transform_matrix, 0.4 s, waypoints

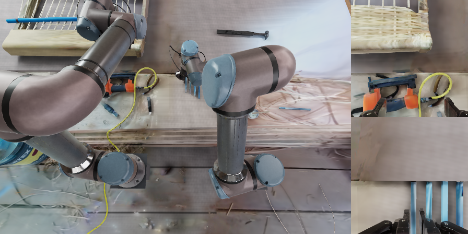R 520 0 15, 3 0 -100, -4 -100 0, 17. L 569 331 250, 2 0 -100, -4 -100 -1, 87. Camera -35 57 999, 32 1 -95, 1 -100 0
right matrix: 0.999 -0.038 0.028 0.520 -0.038 -0.999 -0.001 0.000 0.028 0.000 -1.000 0.015; gripper: 0.017
left matrix: 0.999 -0.041 0.023 0.569 -0.041 -0.999 0.004 0.331 0.023 -0.005 -1.000 0.250; gripper: 0.087

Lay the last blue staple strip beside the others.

right matrix: 0.949 -0.314 0.025 0.514 -0.314 -0.950 -0.008 -0.018 0.026 -0.001 -1.000 0.167; gripper: 0.031
left matrix: 0.999 -0.041 0.024 0.569 -0.041 -0.999 0.005 0.331 0.023 -0.006 -1.000 0.250
